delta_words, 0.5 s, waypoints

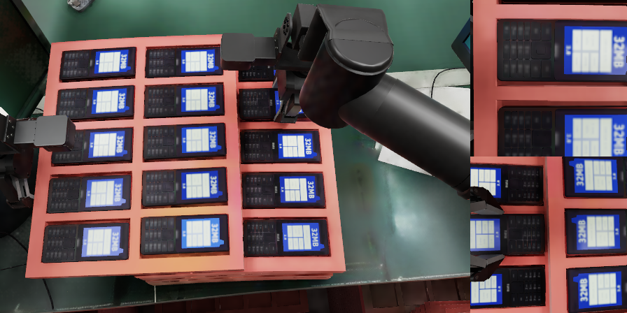R 80 734 361, -17 99 0, -3 0 100, 55. L -329 776 250, 17 99 0, 3 0 -100, 106. Camera 914, 0 94 34, 100 0 0

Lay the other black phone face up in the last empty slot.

R right 0 tipaway 0 open 18 L right 0 open 1
